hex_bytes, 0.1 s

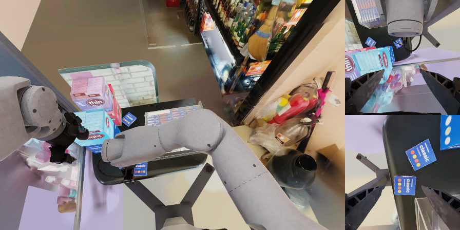R -183 798 161, 0 100 -1, -3 1 100, 81. L -312 514 169, -8 100 3, 2 3 -100, 82. Camera 868, 0 88 48, 100 0 0

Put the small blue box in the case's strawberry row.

7FD7F780480080080000C80080080080080080000B
